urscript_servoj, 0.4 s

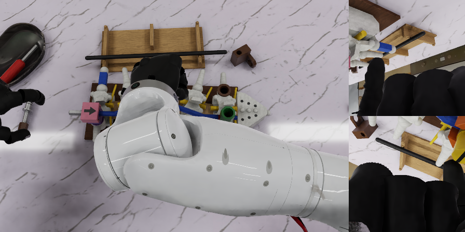R joints -50 -78 13 -102 -99 53 81, 403 42 137, 5 14 -99, -96 28 -1, 23, tips -15 -126 207, -7 -154 200, -24 -125 103, -9 -127 94, 10 -120 89. L joints 117 -26 -89 -100 53 -26 18, 373 286 124, -5 -52 -86, 92 -36 17, 48, tips -18 128 202, -8 182 195, -15 136 94, 0 135 82, 16 127 79. Camera 151 -2 700, 35 2 -93, 0 -100 -2
servoj([-0.8773, -1.3563, 0.2351, -1.7825, -1.7245, 0.9227, 1.4213]) # right
rq_move(192) # right
set_thumb([-0.015, -0.126, 0.207]) # right
set_index([-0.007, -0.154, 0.200]) # right
set_middle([-0.024, -0.125, 0.103]) # right
set_ring([-0.009, -0.127, 0.094]) # right
set_little([0.010, -0.120, 0.089]) # right
servoj([2.0469, -0.4608, -1.5518, -1.7488, 0.9290, -0.4521, 0.3114]) # left
rq_move(125) # left
set_thumb([-0.018, 0.128, 0.202]) # left
set_index([-0.008, 0.182, 0.195]) # left
set_middle([-0.015, 0.136, 0.094]) # left
set_ring([0.000, 0.135, 0.082]) # left
set_little([0.016, 0.127, 0.079]) # left

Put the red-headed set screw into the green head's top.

servoj([-0.9681, -1.1424, 0.4104, -2.0045, -1.6834, 0.7690, 1.4075]) # right
rq_move(169) # right
set_thumb([-0.017, -0.123, 0.208]) # right
set_index([-0.008, -0.156, 0.201]) # right
rq_move(120) # left
